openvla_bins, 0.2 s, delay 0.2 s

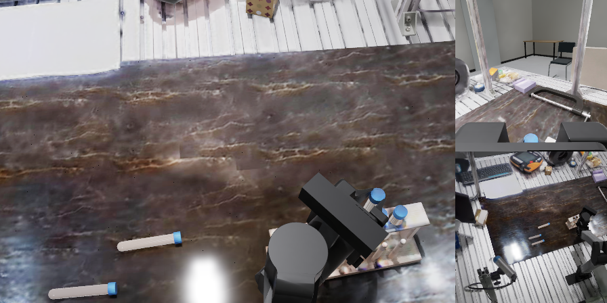R 186 63 676, 72 -59 37, 69 64 -33, 15. Camera 805, 0 -50 -86

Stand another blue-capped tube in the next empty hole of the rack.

129 132 137 121 128 128 0
